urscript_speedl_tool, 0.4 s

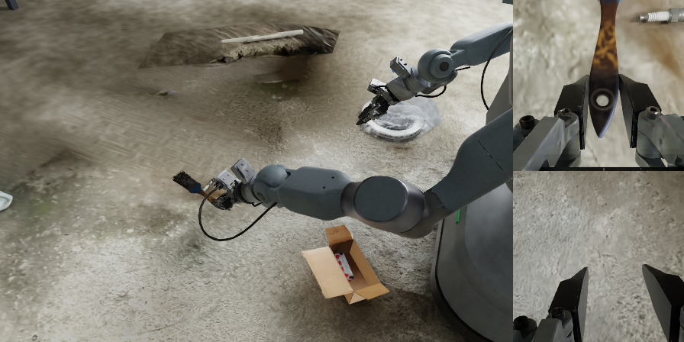R 354 808 1027, -54 82 20, 34 0 94, 40. L -126 916 752, -57 72 39, 57 0 82, 21. Camera 993, 0 72 70, 100 0 0

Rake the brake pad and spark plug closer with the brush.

speedl(in_tool([0.000, 0.000, 0.000, 0.00, 0.00, 0.00]), a=5) # right
rq_move(155) # right
speedl(in_tool([0.000, 0.001, 0.002, 0.00, 0.00, 0.00]), a=5) # left
rq_move(255) # left
